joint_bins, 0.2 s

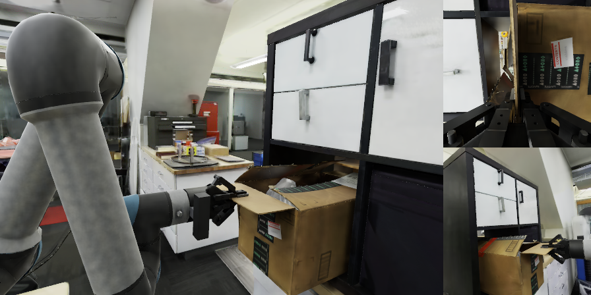R joints -201 -63 140 -255 -69 90, 560 24 271, 100 0 -2, -2 1 -100, 4. Camera 221 -454 483, 50 85 -14, 86 -50 2

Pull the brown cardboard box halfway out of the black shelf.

127 128 129 127 129 128 0
